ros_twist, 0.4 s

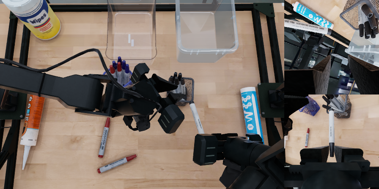R -137 -155 199, 26 45 -85, 2 -89 -46, 12. L -16 -84 217, 25 -83 -49, 81 46 -36, 28. Camera -147 8 773, 22 0 -98, -1 -100 0

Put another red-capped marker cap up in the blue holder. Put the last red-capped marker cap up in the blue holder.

right_twist: {linear: {x: 0.159, y: 0.011, z: 0.146}, angular: {x: 0.53, y: 0.90, z: -1.42}}
right_gripper: {position: 0.000}
left_twist: {linear: {x: -0.058, y: 0.173, z: -0.161}, angular: {x: 1.04, y: 0.95, z: 0.13}}
left_gripper: {position: 0.034}
